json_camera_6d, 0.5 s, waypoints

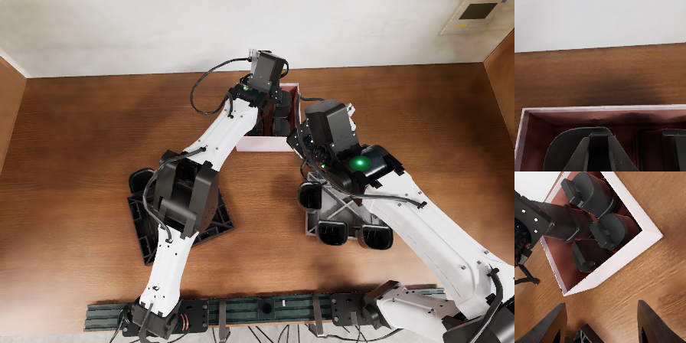R 102 -77 651, -21 -31 93, 66 65 36, 43. L 5 -248 807, -1 -45 89, 100 1 2, 11. Camera 794, -1 -37 -93
{"right": {"position": [0.102, -0.077, 0.651], "rotation": [0.717, -0.693, -0.067, 0.665, 0.653, 0.363], "gripper": 0.043}, "left": {"position": [0.005, -0.248, 0.807], "rotation": [0.021, -0.893, -0.449, 1.000, 0.015, 0.017], "gripper": 0.011}}

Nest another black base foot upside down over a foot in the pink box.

{"right": {"position": [0.102, -0.077, 0.651], "rotation": [0.722, -0.688, -0.070, 0.662, 0.658, 0.360], "gripper": 0.043}, "left": {"position": [0.004, -0.251, 0.799], "rotation": [0.009, -0.884, -0.467, 1.000, 0.014, -0.007], "gripper": 0.000}}
